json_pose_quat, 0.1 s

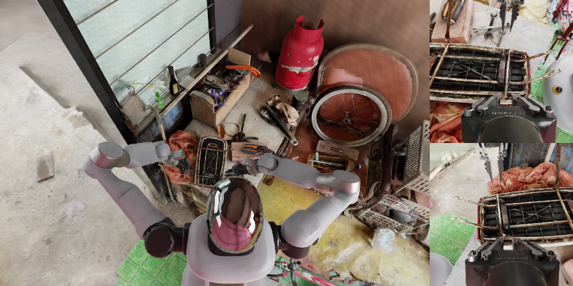R 443 -11 111, 18 67 -72, 98 -21 5, 16. L 453 165 117, 4 -51 -86, -100 4 -7, 20. Camera -190 37 1441, 53 1 -84, -1 -100 -1
{"right": {"position": [0.443, -0.011, 0.111], "rotation": [0.219, -0.716, -0.589, -0.304], "gripper": 0.016}, "left": {"position": [0.453, 0.165, 0.117], "rotation": [0.166, 0.663, -0.701, 0.205], "gripper": 0.020}}

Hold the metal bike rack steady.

{"right": {"position": [0.448, -0.007, 0.106], "rotation": [0.227, -0.702, -0.600, -0.309], "gripper": 0.015}, "left": {"position": [0.457, 0.162, 0.114], "rotation": [0.164, 0.652, -0.714, 0.196]}}
